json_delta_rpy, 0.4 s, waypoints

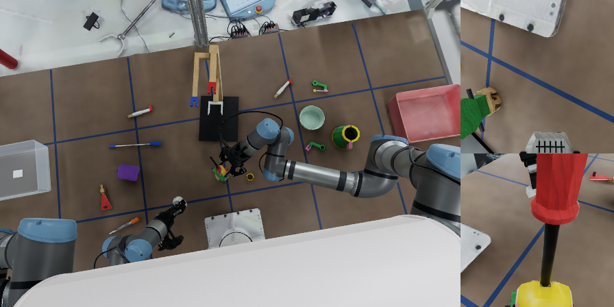R 309 3 131, -31 65 -70, 90 44 0, 46. L 196 213 136, 44 -37 -82, -22 84 -50, 45. Camera 155 -8 1347, 18 -3 -98, -18 -98 -1

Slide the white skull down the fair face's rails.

{"right": {"position": {"x": 0.0, "y": 0.2, "z": 0.2}, "rotation": {"roll": -0.1, "pitch": 0.0, "yaw": 0.0}, "grip": 0.07}, "left": {"position": {"x": 32.6, "y": -55.3, "z": 36.7}, "rotation": {"roll": 8.7, "pitch": -28.3, "yaw": -29.2}, "grip": 0.06}}
